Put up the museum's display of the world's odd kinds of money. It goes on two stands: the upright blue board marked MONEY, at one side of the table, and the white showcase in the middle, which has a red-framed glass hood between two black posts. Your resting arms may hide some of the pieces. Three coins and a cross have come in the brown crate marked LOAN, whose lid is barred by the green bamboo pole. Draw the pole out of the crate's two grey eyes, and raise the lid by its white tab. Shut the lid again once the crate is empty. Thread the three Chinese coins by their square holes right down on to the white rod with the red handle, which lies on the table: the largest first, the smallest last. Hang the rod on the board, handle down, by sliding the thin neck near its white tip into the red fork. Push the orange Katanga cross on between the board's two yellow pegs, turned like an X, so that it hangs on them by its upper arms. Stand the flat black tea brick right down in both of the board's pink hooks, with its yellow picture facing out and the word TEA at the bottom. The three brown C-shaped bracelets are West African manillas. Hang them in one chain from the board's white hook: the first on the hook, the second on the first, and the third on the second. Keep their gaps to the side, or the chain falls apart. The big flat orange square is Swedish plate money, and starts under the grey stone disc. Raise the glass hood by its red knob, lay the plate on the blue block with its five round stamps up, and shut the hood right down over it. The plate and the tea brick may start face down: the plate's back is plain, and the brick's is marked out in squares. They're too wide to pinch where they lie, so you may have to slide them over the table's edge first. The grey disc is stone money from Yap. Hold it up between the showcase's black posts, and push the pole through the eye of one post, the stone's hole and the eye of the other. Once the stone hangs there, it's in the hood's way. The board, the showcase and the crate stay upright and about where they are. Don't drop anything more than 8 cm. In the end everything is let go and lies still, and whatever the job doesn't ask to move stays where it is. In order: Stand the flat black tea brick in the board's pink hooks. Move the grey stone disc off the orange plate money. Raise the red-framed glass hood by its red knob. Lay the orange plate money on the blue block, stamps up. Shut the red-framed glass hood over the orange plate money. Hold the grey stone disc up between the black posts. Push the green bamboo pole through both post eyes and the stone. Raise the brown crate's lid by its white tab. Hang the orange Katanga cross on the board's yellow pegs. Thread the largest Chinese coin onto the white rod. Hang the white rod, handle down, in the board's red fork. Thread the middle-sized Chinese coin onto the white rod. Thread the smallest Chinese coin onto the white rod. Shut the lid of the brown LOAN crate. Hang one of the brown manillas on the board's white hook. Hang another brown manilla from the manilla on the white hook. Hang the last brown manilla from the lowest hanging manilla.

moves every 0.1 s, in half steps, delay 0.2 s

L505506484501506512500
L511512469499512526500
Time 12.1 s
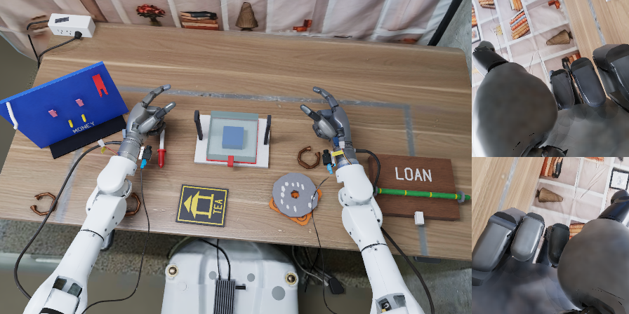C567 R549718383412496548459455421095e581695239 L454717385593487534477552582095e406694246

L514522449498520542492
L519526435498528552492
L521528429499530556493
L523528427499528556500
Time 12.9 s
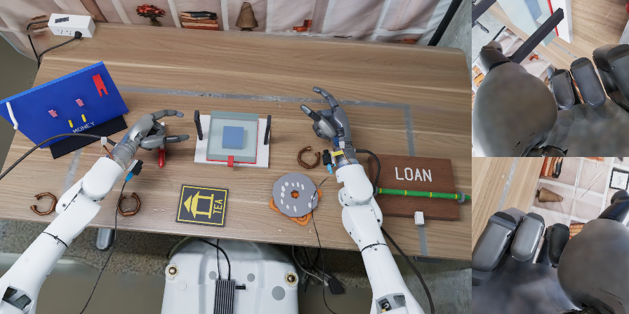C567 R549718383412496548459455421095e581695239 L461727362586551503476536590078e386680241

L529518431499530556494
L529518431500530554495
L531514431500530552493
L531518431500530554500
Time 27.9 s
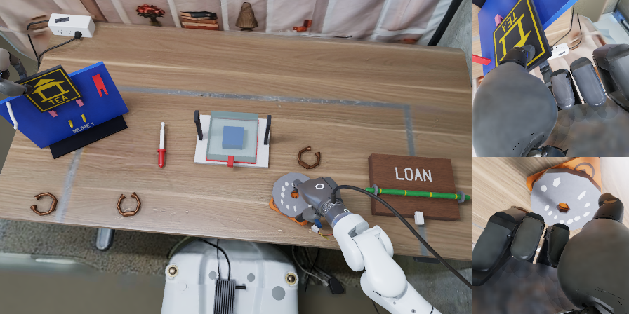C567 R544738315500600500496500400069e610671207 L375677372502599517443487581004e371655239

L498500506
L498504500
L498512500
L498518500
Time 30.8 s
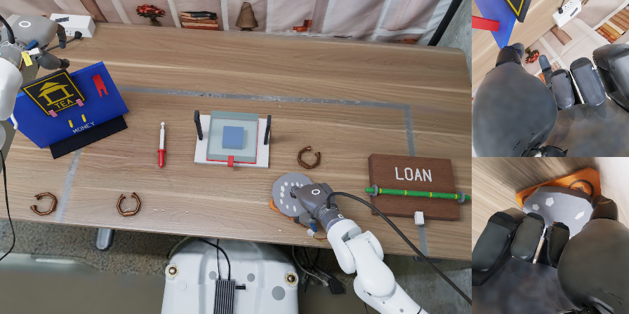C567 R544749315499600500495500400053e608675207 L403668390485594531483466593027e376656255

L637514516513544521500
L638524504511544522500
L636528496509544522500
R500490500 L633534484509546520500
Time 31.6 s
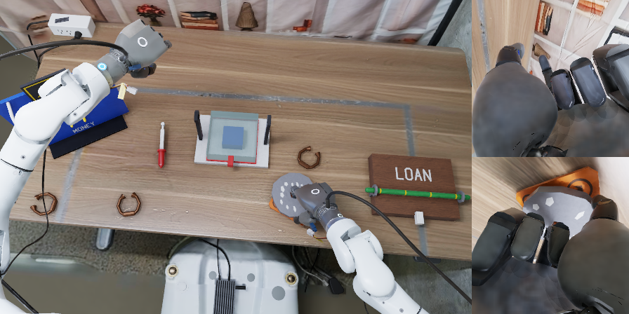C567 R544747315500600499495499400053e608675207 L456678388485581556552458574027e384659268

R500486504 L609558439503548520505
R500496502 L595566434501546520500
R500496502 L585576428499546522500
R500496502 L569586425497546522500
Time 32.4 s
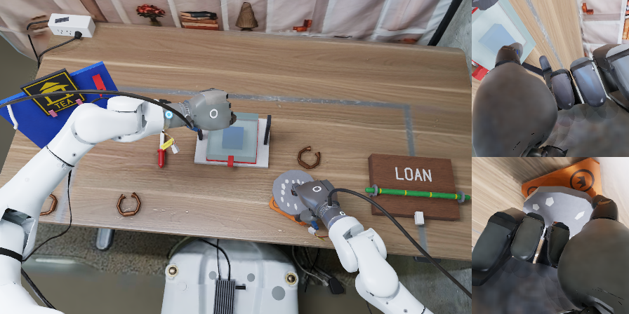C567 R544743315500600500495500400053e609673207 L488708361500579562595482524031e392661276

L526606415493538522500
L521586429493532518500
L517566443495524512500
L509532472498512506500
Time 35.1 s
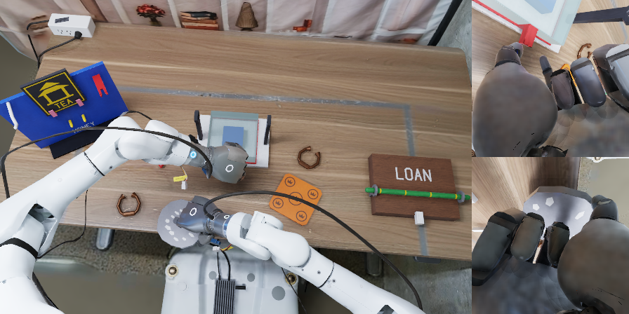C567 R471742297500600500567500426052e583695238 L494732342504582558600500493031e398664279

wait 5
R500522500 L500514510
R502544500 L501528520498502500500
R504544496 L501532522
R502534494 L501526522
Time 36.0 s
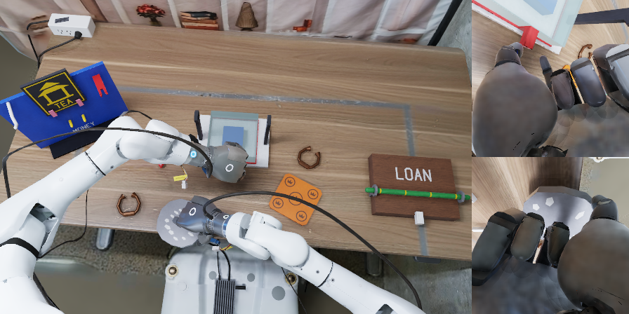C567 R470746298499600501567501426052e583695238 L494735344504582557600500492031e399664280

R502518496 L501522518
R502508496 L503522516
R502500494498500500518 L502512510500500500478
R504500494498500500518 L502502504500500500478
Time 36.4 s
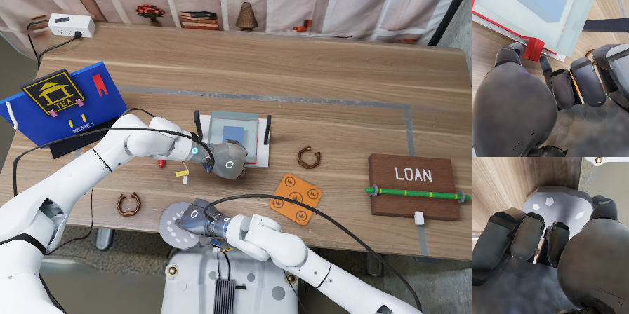C567 R471750297500600500567500426052e582695237 L494740347504582557600500492031e402664282

R504500494500500500514 L500498502502500500493
R504502496
R504486498
R504470500
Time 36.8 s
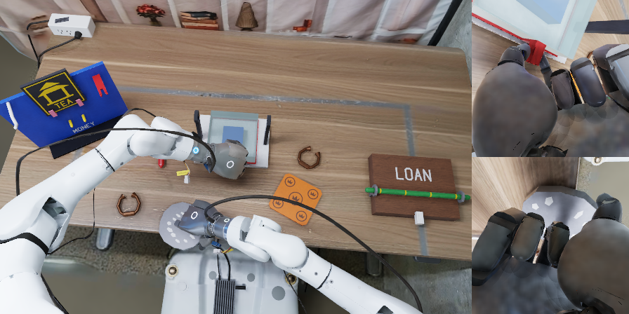C567 R471750296500600500567500426063e583695237 L494741348504582557600500492014e403665282

R506448504 L500478508506500500500
R508434506500504500500 L501458512512500499500
R557452523496518496500 L501430526520500497500
R602480537490530494500 L504412538524500497500
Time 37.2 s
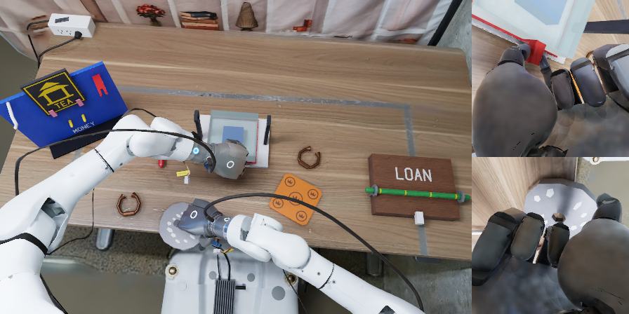C567 R471741296500600499567500426063e585694236 L494738348504580560600501492014e401664282

R628500544488538493500 L504410554526500497500
R628500542488538495500 L505412562526500497500
R626500538488536493494 L507420574528498497500
R628500540488536493494 L508426582528498497500
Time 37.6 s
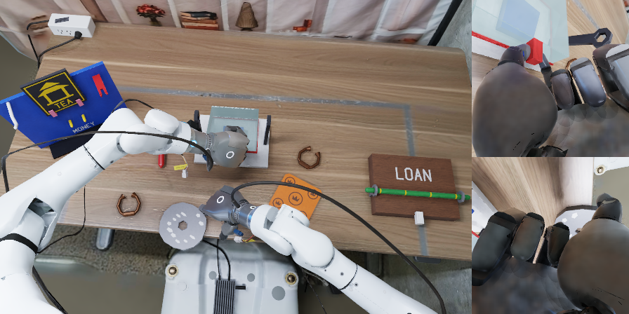C567 R493739304502600491548491413063e593689233 L495722357506569572600501491014e399660282

R626500540488536493500 L508438588528500497500
R630500542488538493500 L508448590526500497500
R608500535490532494500 L508462594526500497500
R585502526492524494500 L508472596524500497500
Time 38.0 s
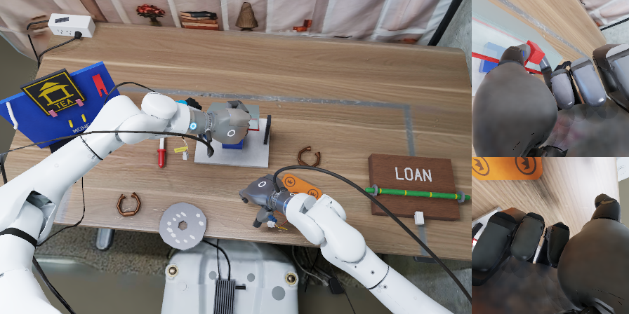C567 R520738313503598481521481404060e601683228 L497710376507552585600500492014e401657286

R545502510496512496500 L508486588522498497500
R518502503 L508496582520498499500
R504502498 L507502558514500499500
L504504536508500498500
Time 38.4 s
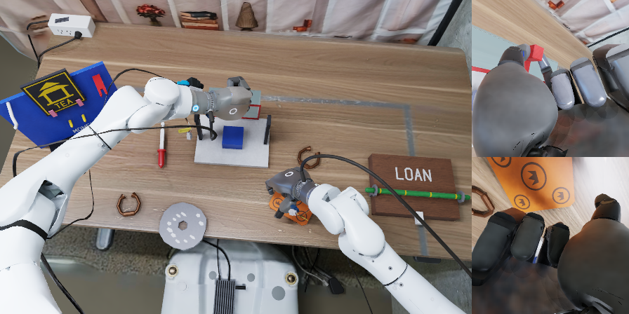C567 R528739315503598478514478403060e604680227 L498707391507539592600501492014e406657288

L503502522506500498500
L505502518506500500500
L504500510
L502498504
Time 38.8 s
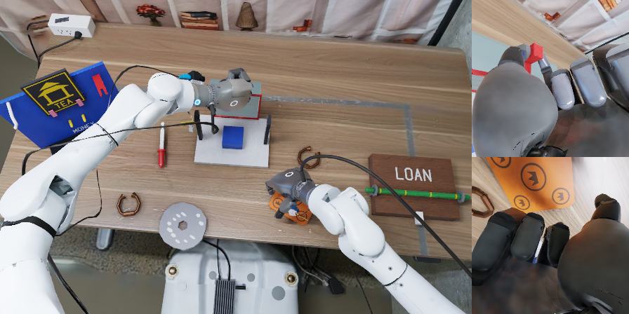C567 R528739315503598478513478403060e604680227 L498708397507535594600500492014e409657290

L502498502
hold
R523500517500508500500
R546500536500516500500
R577502563500526500500
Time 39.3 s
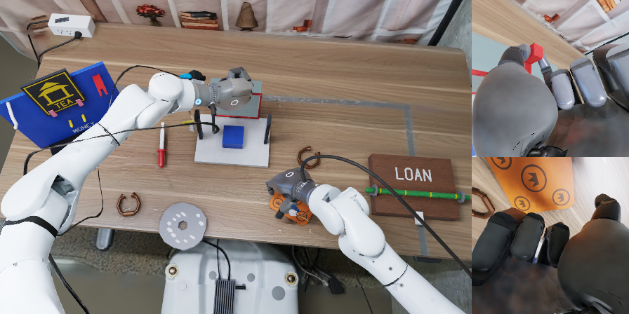C567 R529739316503597478512478403060e604680227 L498708397507534594600500492014e409657290

R596500576500532502500
R587498572500530500500
R571498557500524500500
R533498530500512500500
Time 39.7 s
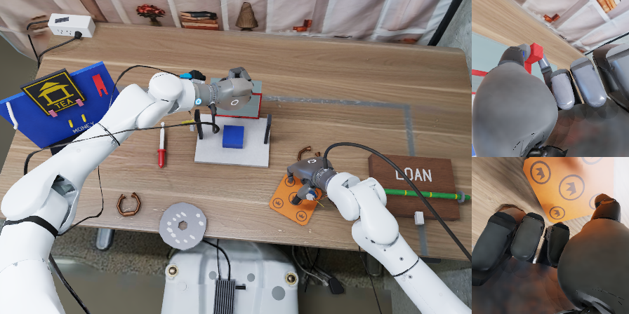C567 R546739328499597477493477403060e605679228 L498708398507534594600500492014e410657290

R511498514
R498498504
hold
hold
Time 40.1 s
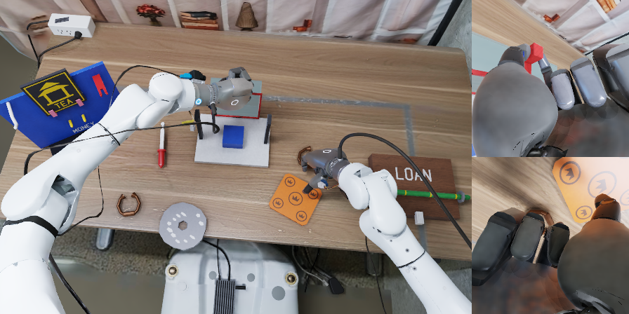C567 R550739332497597478488477403060e605679229 L498708398507534594600500492014e410657290

R498514498
R500524498
R500538498
R500548498
R500542496
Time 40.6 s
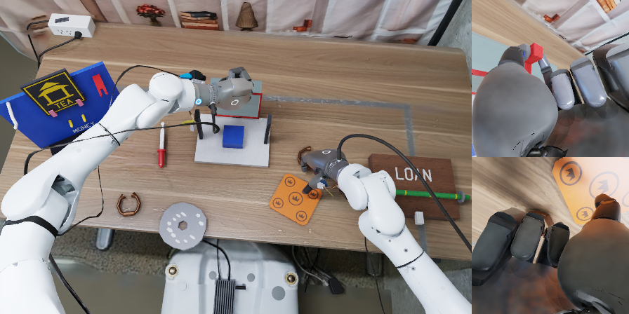C567 R550742333497598478488478403060e604679229 L498708398507534594600500492014e410657290

R500528494
R498518496
R498516498
R498512498
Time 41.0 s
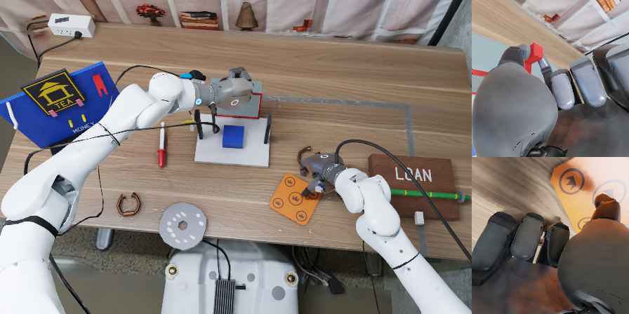C567 R550748333497597478487477403060e603681229 L498708398507534594600500492014e410657290

R500506498
R500504498
R500504498
R500504498
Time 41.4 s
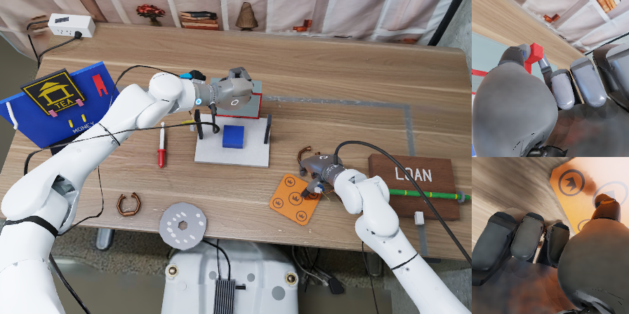C567 R550749333497597478488478403060e603681228 L498708398507534594600500492014e410657290

R500504498
R500504498
R500504498
R500504498
R500504498
R500504498
R500504498
R500504498
R495504486
R491502474
R484502457
R482504449
R479504445
R479504443
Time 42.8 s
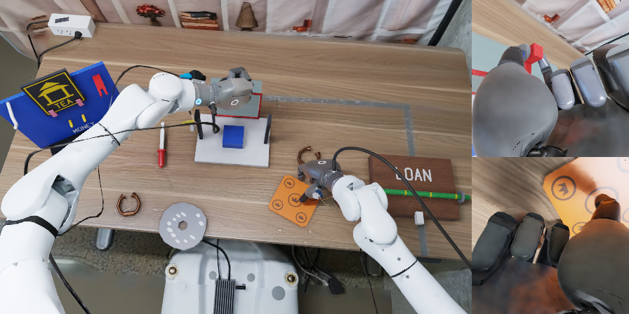C567 R548749327497598478487478403060e604681224 L498708398507534594600500492014e410657290

R479504441
R479504441
R479504441
R479502441
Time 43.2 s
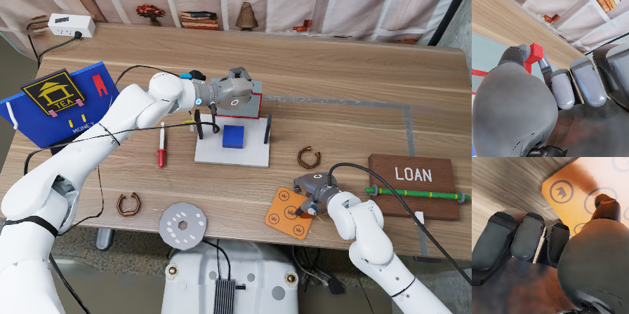C567 R544749317498598478487478403060e605679218 L498708398507534594600500492014e410657290

R480502447
R482502451
R486500461
R488498466
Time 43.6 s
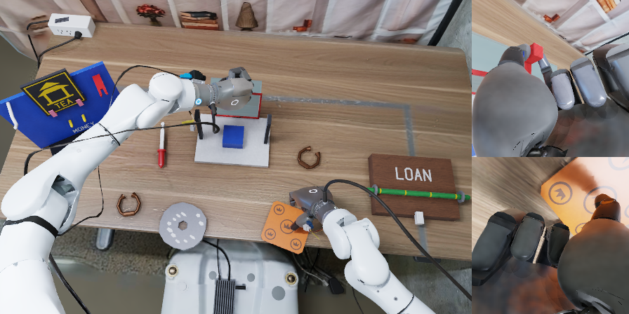C567 R541749307498598478487478403060e606678212 L498708398507534594600500492014e410657290

R495498480
R498498492
hold
hold
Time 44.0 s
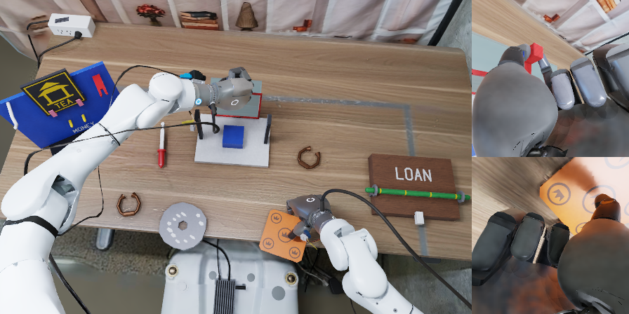C567 R539749303497597478488477403060e606677209 L498708398507534594600500492014e410657290

hold
R502490508
R507482516
R501452516502498504495
R492426510504494508495
R474462497507482526500
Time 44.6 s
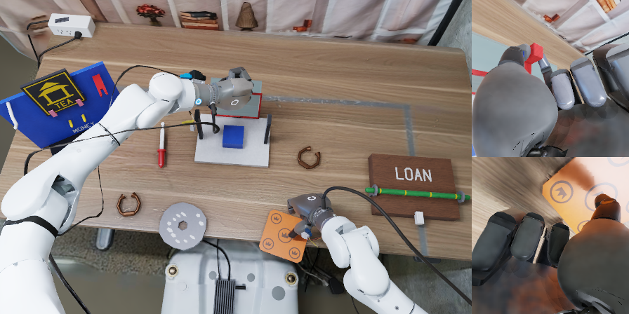C567 R540745304496597476488476404057e607676209 L498708398507534594600500492014e410657290

R461514486508472542500
R480534465500478548500
R496526458496486552500
R512510449490494554500
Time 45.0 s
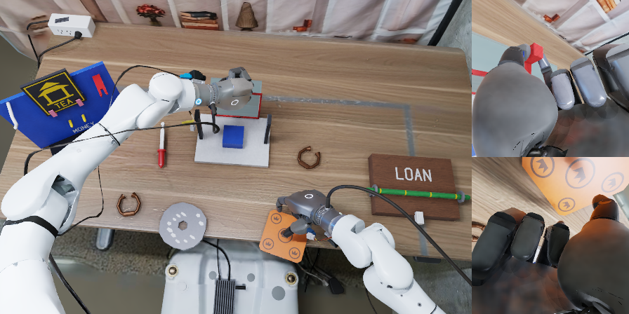C567 R531742301474594478511480403055e609672205 L498708398507534594600500492014e410657290

R521502443484498553500
R531488442478506551495
R537480442472512549495
R541480444466518544500
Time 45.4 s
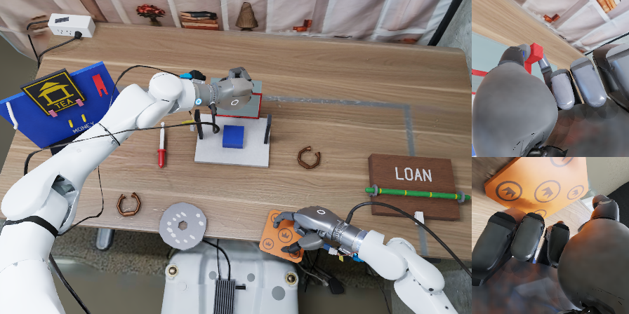C567 R532740290440573469523478405052e609671199 L498708398507534594600500492014e410657290

R540480448462520538500
R538484452458522534500
R538488458455524530500
R534496466453526524500
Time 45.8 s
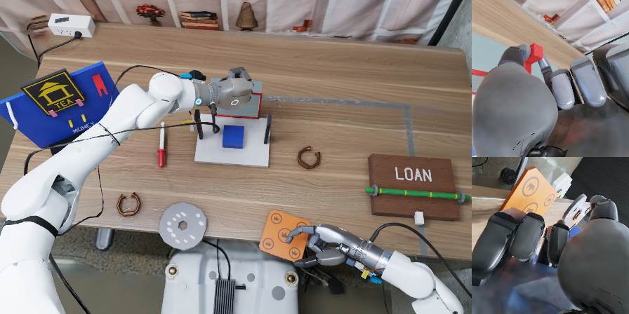C567 R539734280417542464519460410049e609668194 L498708398507534594600500492014e410657290

R533500472451526520500
R527504481451526518495
R525510487451526516495
R522518491451528512500
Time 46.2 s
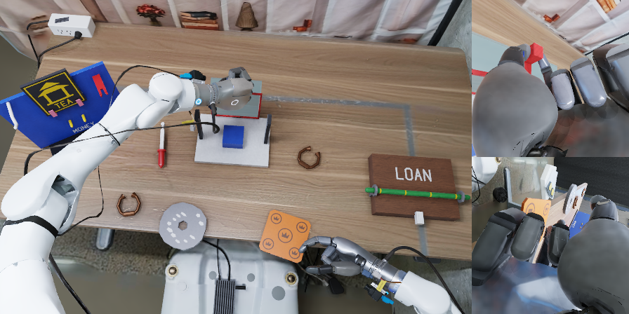C567 R546733276405515471512434426046e610661188 L498708398507534594600500492014e410657290

R520522497450528508500
R516528501450530506500
R512534507450530506500
R508540510452530504500
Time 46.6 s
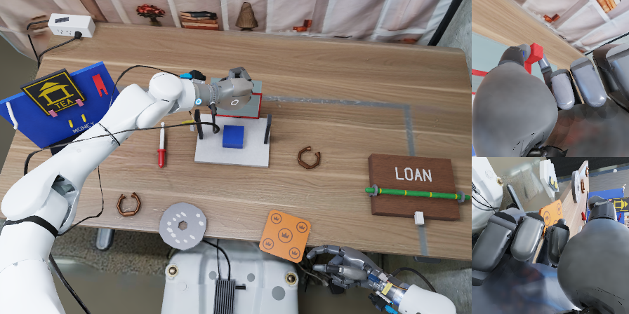C567 R551738276400500490504412453044e612655186 L498708398507534594600500492014e410657290

R507544514452532500500
R499544514454532500500
R493546514454532498500
R491536514464526498494
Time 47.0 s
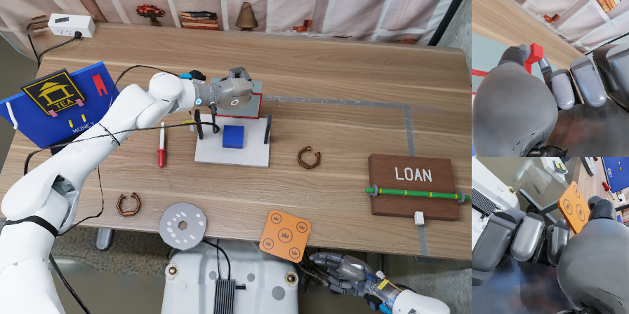C567 R553748278401500515498401487044e613653186 L498708398507534594600500492014e410657290

R486526511474520499494
R492512506486510501500
R494502502
hold
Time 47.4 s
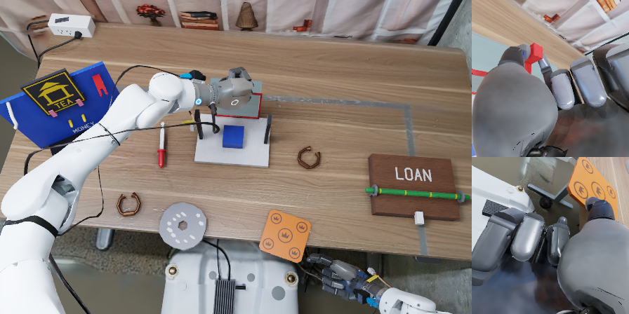C567 R551754280405505529497400508037e613655187 L498708398507534594600500492014e410657290

hold
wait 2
R482502507
R462504512
R451498514
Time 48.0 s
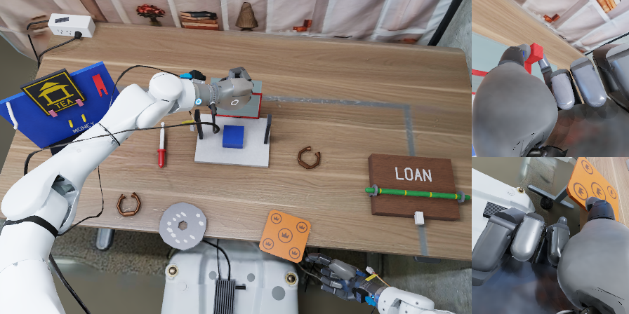C567 R550754281405506530497400508037e613656188 L498708398507534594600500492014e410657290

R453496514
R466496512502500500492
R478496507500500500492
R488496505500500500470
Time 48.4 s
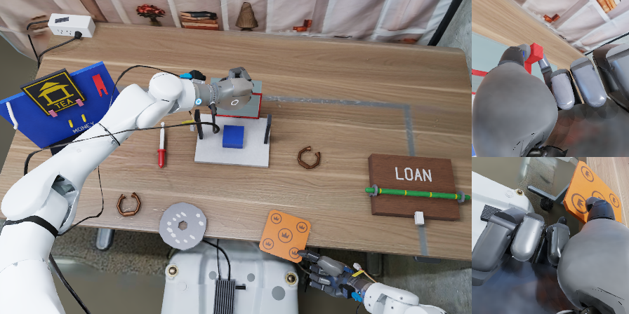C567 R542754283405506529497400508032e612659190 L498708398507534594600500492014e410657290

R494496502500500500473
R498500500
hold
hold
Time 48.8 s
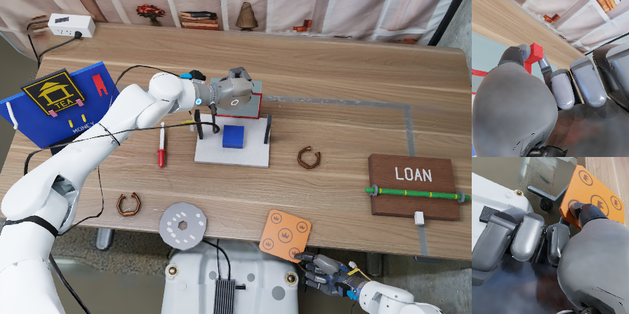C567 R541754283405506529496400509002e612660190 L498708398507534594600500492014e410657290

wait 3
R500478502
R500458500
R500444500
R502440500
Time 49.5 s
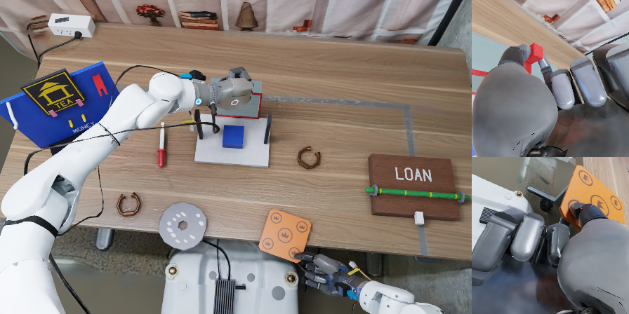C567 R541750284405506530497400509002e612658189 L498708398507534594600500492014e410657290

R502462500
R502488500
hold
hold
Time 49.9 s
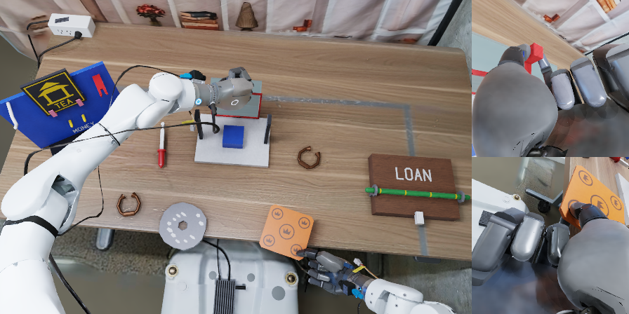C567 R541743284405506529497400508002e613655188 L498708398507534594600500492014e410657290

hold
R485490523498502506500
R470478545496504510500
R452464578497504514500
R438458597497506518500
R425458606497502516500
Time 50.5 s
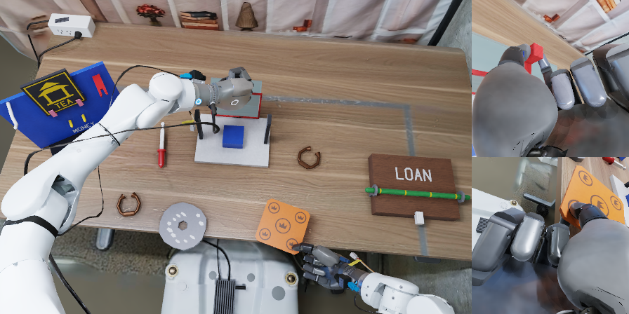C567 R535739291405500532504401512002e613659194 L498708398507534594600500492014e410657290

R417464604495496514500
R409470602497490512500
R405476604498488510500
R405472604498482504500
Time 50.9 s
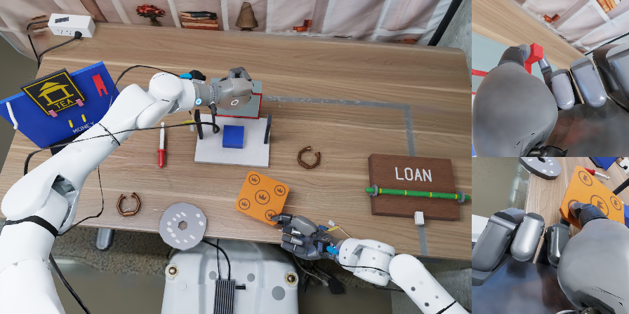C567 R519734310405492532514403517002e610670214 L498708398507534594600500492014e410657290

R407468606498478498500
R425464620501476484500
R442464627503472474500
R490480635508476464500
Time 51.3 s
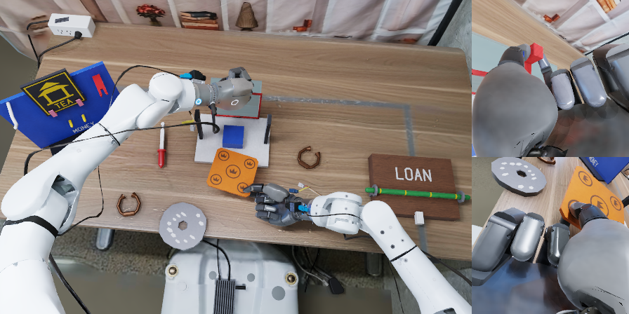C567 R500730331401499515505403523002e598679245 L498708398507534594600500492014e410657290

R528500637510482457500
R545512610508490462500
R536508582507492472500e472436581
R520504543503496484500e490458543
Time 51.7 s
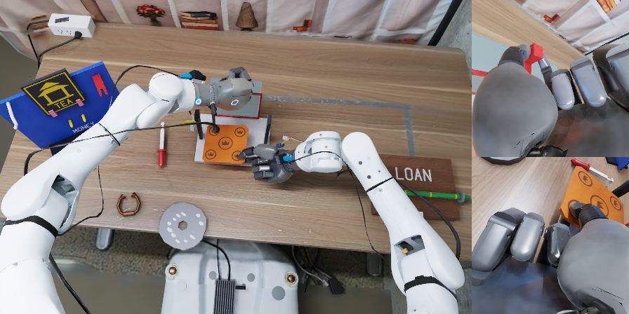C567 R504731352402522505479404518002e589673268 L498708398507534594600500492014e410657290

R511500516502498494500
hold
hold
R504502500
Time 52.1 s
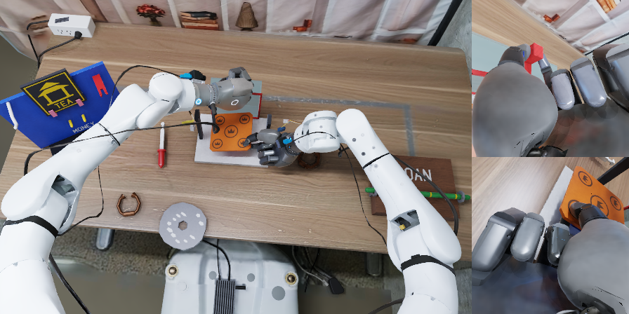C567 R506731357404528503473405515002e586667275 L498708398507534594600500492014e410657290

R504502500
hold
hold
hold
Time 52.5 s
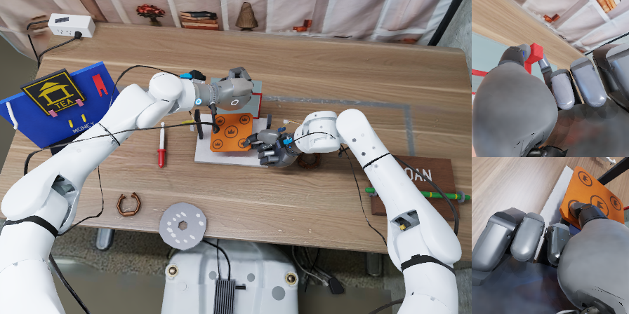C567 R506731357404528503473405516002e586667275 L498708398507534594600500492014e410657290

hold
R502510508
R505522516
R503526516498500502500
R501522512
R500518508
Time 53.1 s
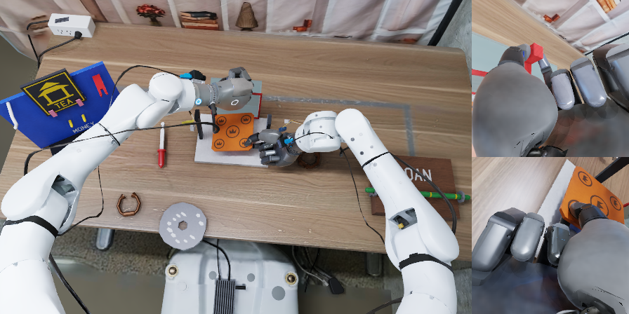C567 R507735359404527503474405516002e585667276 L498708398507534594600500492014e410657290

R498514504e504490506
R498506502e506490504
hold
R502504502500502500514
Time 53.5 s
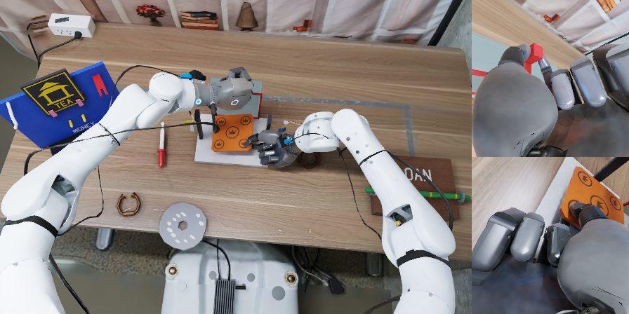C567 R507738360404527502474405517002e583666278 L498708398507534594600500492014e410657290

R500510500500502500509
R502514498500500500510
R502516496500500500508
R500516496500500500512
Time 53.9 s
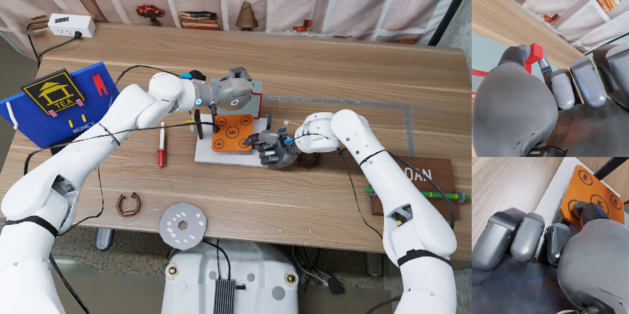C567 R507739360404527503474405516011e584666277 L498708398507534594600500492014e410657290

R500516496500500500509
R500510498
R500504500e504494502
Re504492502
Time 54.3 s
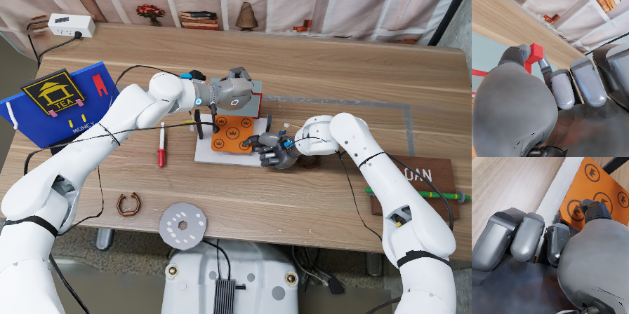C567 R507741360404527503474405516022e584666277 L498708398507534594600500492014e410657290

hold
R518504489
R535504478
R545502476
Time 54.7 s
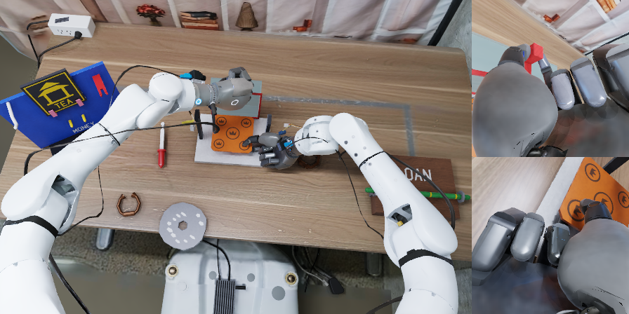C567 R508741359404526503474405516022e586666276 L498708398507534594600500492014e410657290

R545502474
R527502483
R508502494
hold
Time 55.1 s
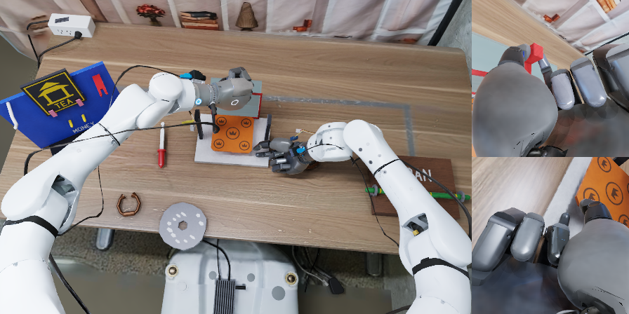C567 R516742355404527503474405516022e591665273 L498708398507534594600500492014e410657290

hold
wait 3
R502488490510498508500 L497498478494500500500
R503476482521494517500 L496494458488500501500
R515464469535490524500 L495496432482500501500
